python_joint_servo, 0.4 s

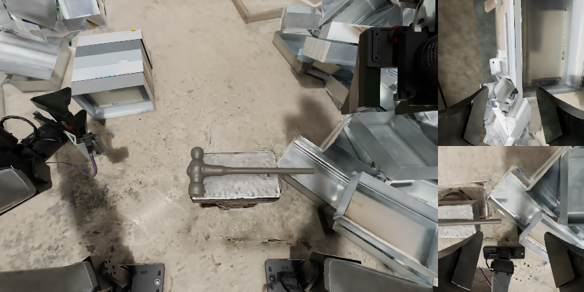R joints -11 85 109 -87 -4 -9, 273 -266 302, 45 -1 -89, -2 -100 0, 87. L joints 36 93 35 40 60 104, 399 344 155, 89 -43 -16, -16 3 -99, 67. Camera 78 1 559, 44 -3 -90, -2 -100 2
right.servo_j([-0.191, 1.491, 1.907, -1.522, -0.079, -0.155])
right.gripper.move(0.087)
left.servo_j([0.622, 1.625, 0.613, 0.693, 1.040, 1.809])
left.gripper.move(0.067)

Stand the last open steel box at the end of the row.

left.servo_j([0.656, 1.462, 0.744, 0.306, 1.087, 1.943])
left.gripper.move(0.068)
